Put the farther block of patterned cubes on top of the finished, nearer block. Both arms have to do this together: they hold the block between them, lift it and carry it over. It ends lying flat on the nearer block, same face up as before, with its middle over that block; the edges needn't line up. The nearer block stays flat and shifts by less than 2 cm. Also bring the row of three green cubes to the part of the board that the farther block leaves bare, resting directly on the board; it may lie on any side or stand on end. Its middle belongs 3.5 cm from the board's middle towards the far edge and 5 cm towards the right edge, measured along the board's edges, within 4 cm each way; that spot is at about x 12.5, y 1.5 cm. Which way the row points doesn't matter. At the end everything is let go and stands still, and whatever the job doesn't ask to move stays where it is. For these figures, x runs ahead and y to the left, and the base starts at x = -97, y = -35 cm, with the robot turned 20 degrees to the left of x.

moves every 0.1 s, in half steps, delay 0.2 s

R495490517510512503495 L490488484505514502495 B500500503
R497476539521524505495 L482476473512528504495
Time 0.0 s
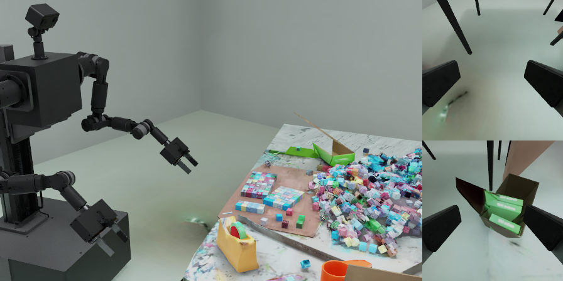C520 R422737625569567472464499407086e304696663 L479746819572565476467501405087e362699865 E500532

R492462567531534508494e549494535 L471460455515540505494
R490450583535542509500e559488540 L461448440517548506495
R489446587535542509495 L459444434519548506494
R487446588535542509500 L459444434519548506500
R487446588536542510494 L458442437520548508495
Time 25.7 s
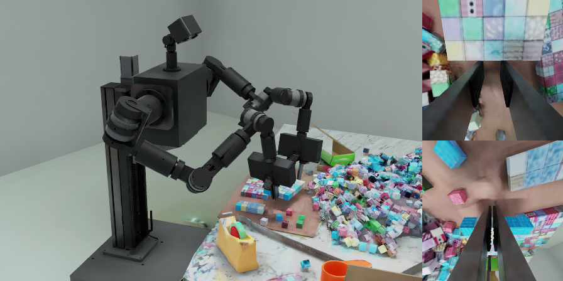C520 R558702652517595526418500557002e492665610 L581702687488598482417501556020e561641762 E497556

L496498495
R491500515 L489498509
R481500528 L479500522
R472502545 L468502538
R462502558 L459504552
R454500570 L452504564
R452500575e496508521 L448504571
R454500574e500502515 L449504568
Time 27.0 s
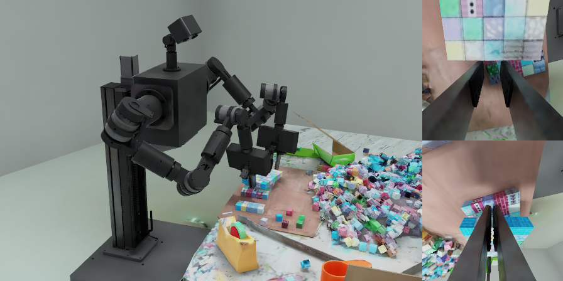C520 R539704678517595525418499557002e489670619 L562703713488598481418501557020e562662784 E497556

R500516504 L495518498
R502510504 L496512495e486518493
R502508504 L498508496e487518490
R502506504e508488483 L496506495
Re510486483 L496502495
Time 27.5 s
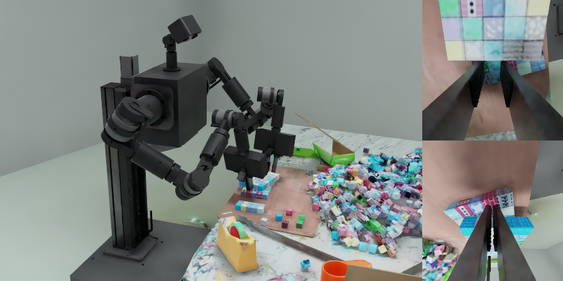C520 R537708681517595525418499557002e489670617 L560708716488598482418501557020e559667787 E497556

L498500494
L498498494
L496498495
L496500495
L498500494
L498498494
L496498495
R497500497 L500500500
R494500492 L504500505
R492492491 L506492508
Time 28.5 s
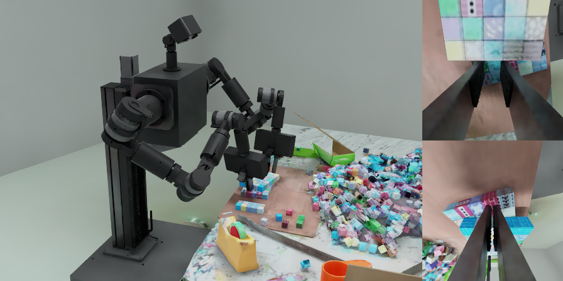C520 R537708681517595526418500557002e490669615 L560708716488598481417501556020e559667787 E497556

R491486489 L507484512
R492468486e513480486 L510466513
R492452486e520470487 L511452515
R505440461499522498519 L503436518
R518436436500544496519 L498424520
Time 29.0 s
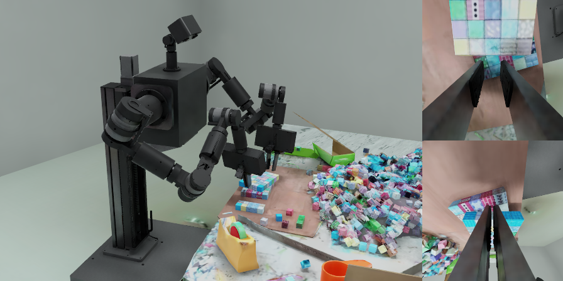C520 R535701680518594528417499556002e491667611 L561701718487597480418501557020e561664787 E497556

R540462422500550496524 L483424516501500502500
R557484415500550496519 L469426513
R562496412502552495524 L465434509
R565500413501552493519e490510487 L463442505
R565504413500550496524e493510494 L470458502500500500500
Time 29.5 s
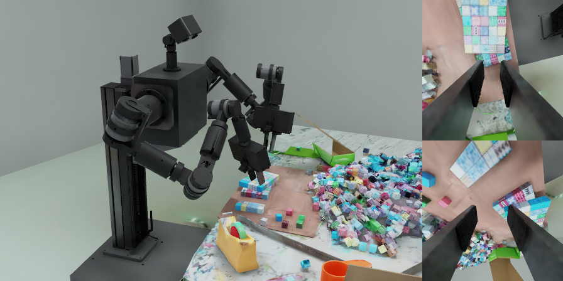C520 R546692659532593517451501587054e492664606 L556682723486597480417499556020e564656784 E497556

R563504414500550496519 L479470502
R566512415502552495509 L490484502e513478510
R567520417502552495500 L497496499e514480518
R556526432500550496500
R546528445500550496500e501510523
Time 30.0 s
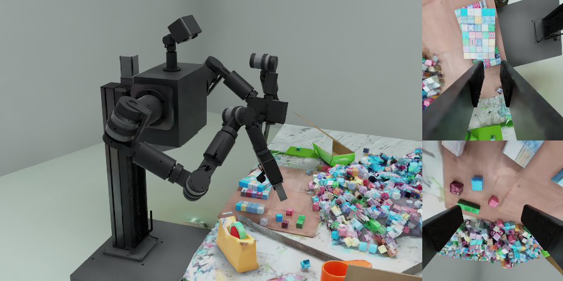C520 R562694639540592502493501600081e491665604 L551675723486597480417500556020e566651782 E497556

R532526462500542496500e501510528
R521522478501536497500
R512510488501518497500
R504502498 Le504494509
Le504494509
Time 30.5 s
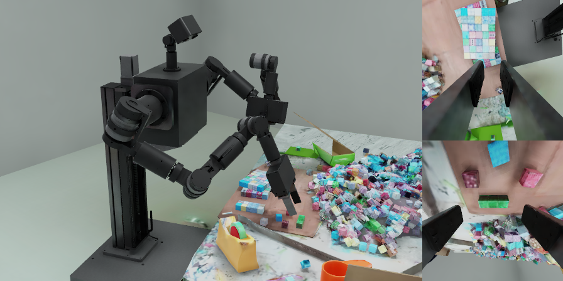C520 R571700627540590486532500595081e491665607 L551675723486597480417500556020e567650783 E497556

hold
hold
hold
R506516498
R512530497
R517542495
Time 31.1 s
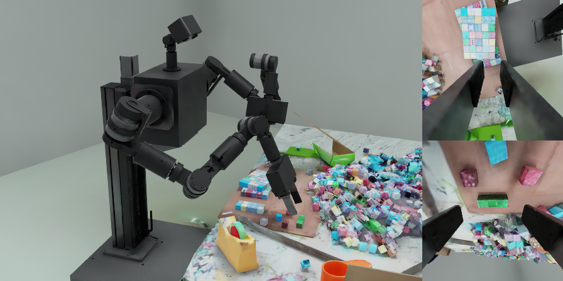C520 R572701627541590486533500595081e491666607 L551675723486597480417500556020e567649784 E497556

R521548493
R515538496
R512530497
R507518497
R506512498
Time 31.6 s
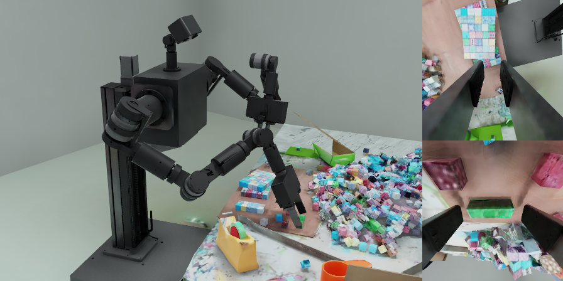C520 R576711626541590486533499595081e490668608 L551675723486597480417500556020e567649784 E497556

R504506498
hold
hold
hold
R498500501498500501467
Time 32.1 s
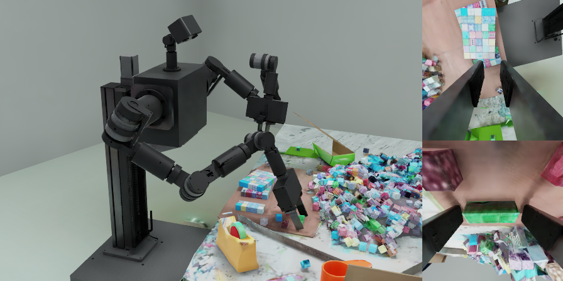C520 R577713626541590486533499595081e490668608 L551675723486597480417500556020e567649784 E497556

R500500500498500501467
R500500500500500500489
R500500500500500500491
R500500500500500500491
R500500500500500500491
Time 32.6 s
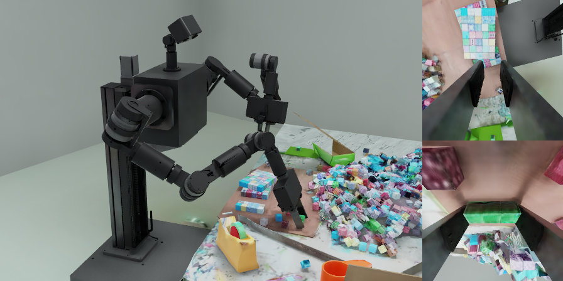C520 R578713625541590486533500594059e490668608 L551675723486597480417500556020e567649784 E497556

R496486500
R494472501
R491452504
R487436506
R493460503
R498492501
hold
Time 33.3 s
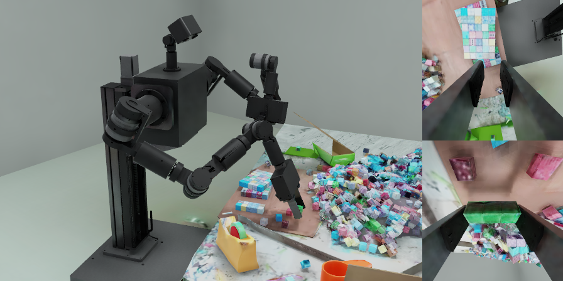C520 R575703625541590485532501595059e492665608 L551675723486597480417500556020e567649784 E497556

hold
R500486520500490500490
R500470541500480500490
R502476580500466500490
R501486608500456500490
R501504619502454499490
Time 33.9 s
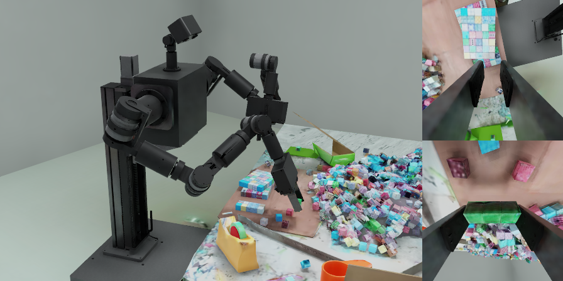C520 R575698634542590491518501598059e493663610 L551675723486597480417500556020e567649784 E497556

R503516618502454499490
R500538600501454502490
R499552579501456502490
R499552553500460500490
R499546529500464500490
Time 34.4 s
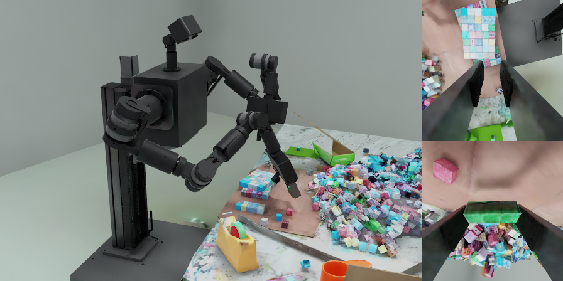C520 R576703661542590509478500598059e495662617 L551675723486597480417500556020e567649784 E497556

R498532512500482500490e497502484
R499522503e498500486
R500516500
R500510500
R500506500
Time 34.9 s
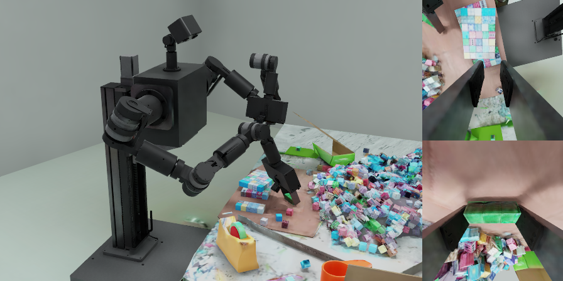C520 R576712667540590517459501591059e493664616 L551675723486597480417500556020e567649784 E497556

hold
hold
hold
R500500500500500500525
R500500500500500500525
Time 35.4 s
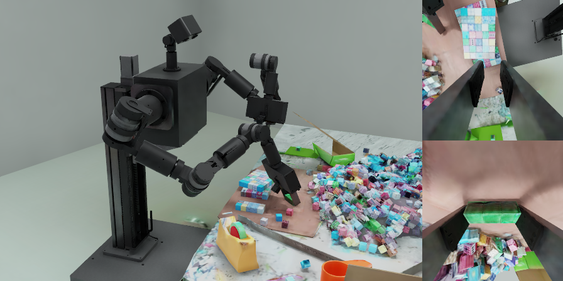C520 R576713667540590517459500591059e493664616 L551675723486597480417500556020e567649784 E497556

R500502500500500500511
hold
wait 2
R500480500
R500458500
R492432491
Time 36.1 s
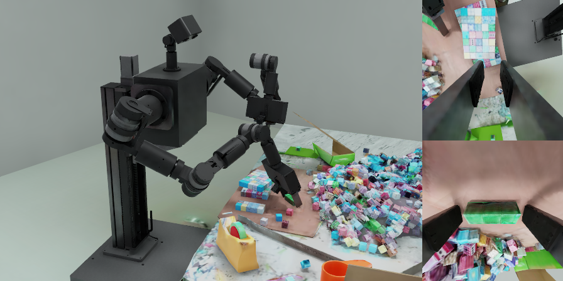C520 R575713667540590517459501591083e493664615 L551675723486597480417500556020e567649784 E497556

R482416484
R468418472
R460428463
R466444467
R474458476
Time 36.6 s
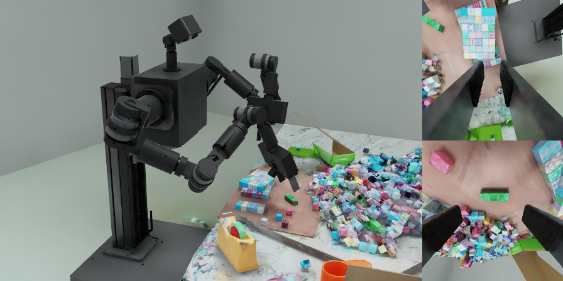C520 R570694663540590517459501591083e496659612 L551675723486597480417500556020e567649784 E497556

R486480488
R498496494
R499502498
hold
hold
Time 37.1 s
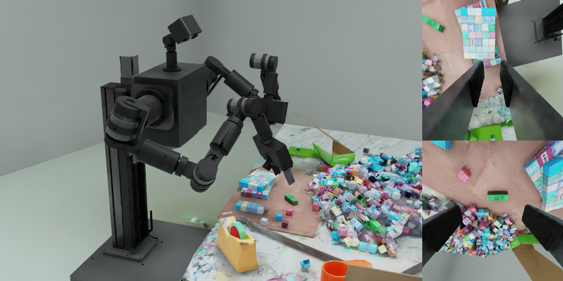C520 R566687659540590517459500591083e496657608 L551675723486597480417500556020e567649784 E497556

hold
hold
hold
hold
hold
